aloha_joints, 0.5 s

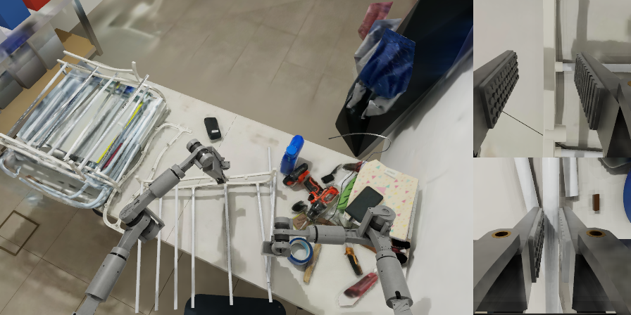R joints -27 80 25 -99 57 94 95, 346 -118 51, 14 -1 -99, -5 -100 0, 10. L joints 8 93 -55 -41 -59 84 38, 637 88 146, 16 -30 -94, -98 -13 -13, 42. Camera 74 31 1307, 49 1 -87, 6 -100 2
[0.135, 1.618, -0.952, -0.721, -1.028, 1.458, 0.656, 0.52, -0.463, 1.400, 0.443, -1.731, 0.994, 1.642, 1.654, 0.13]

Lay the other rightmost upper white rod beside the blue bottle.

[0.132, 1.592, -0.967, -0.767, -1.039, 1.492, 0.639, 0.55, -0.454, 1.376, 0.466, -1.649, 1.009, 1.607, 1.560, 0.00]
